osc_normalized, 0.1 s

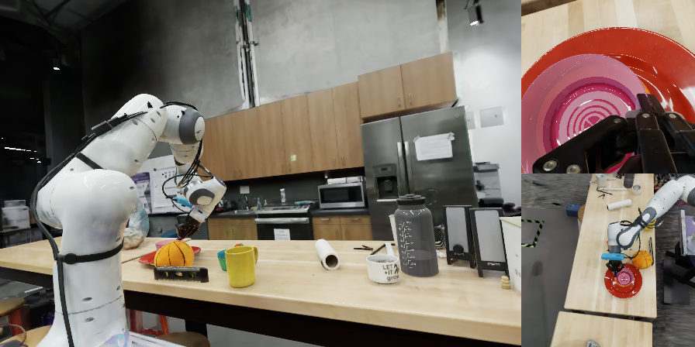R 599 367 75, -11 70 -71, 96 -11 -26, 3. Camera -299 -553 291, 89 46 4, 46 -88 -11

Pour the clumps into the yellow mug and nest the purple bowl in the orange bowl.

[0.003, 0.000, 0.001, 0.000, 0.000, 0.000, 0.95]
